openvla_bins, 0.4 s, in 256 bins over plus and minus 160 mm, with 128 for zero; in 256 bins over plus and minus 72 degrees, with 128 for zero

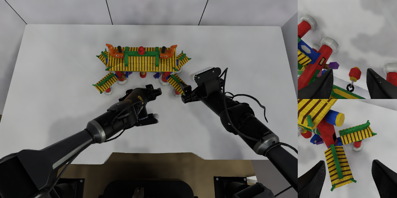R 145 -61 650, -34 -49 80, 91 -40 15, 64. L -14 -31 692, 21 -33 92, -93 22 30, 46. Camera 750, 0 -29 -96

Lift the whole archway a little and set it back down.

105 119 142 150 114 113 162 122 142 117 110 163 86 120
